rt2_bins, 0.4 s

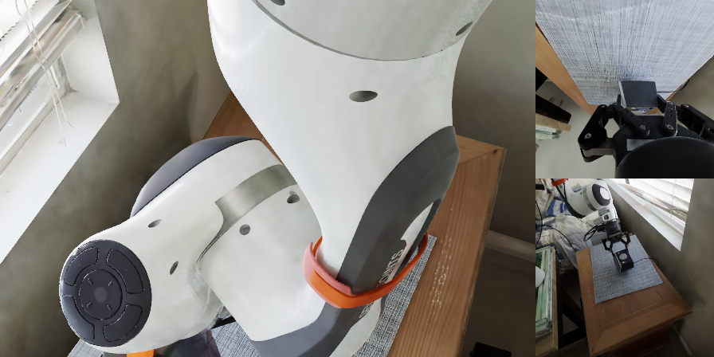R 430 18 79, -3 -54 -84, 100 -4 -1, 74. Camera 278 353 748, 20 -57 -80, -94 -33 0

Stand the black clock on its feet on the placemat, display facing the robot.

0 128 129 121 110 128 128 157
